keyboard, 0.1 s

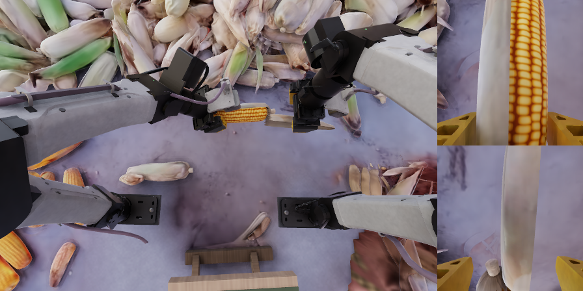R 202 489 204, -5 100 -1, -1 -1 -100, 65. L 2 516 212, 62 78 9, 16 -1 -99, 47. Camera 660, -1 97 23, 100 1 0

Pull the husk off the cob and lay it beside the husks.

R> f10 L> x44
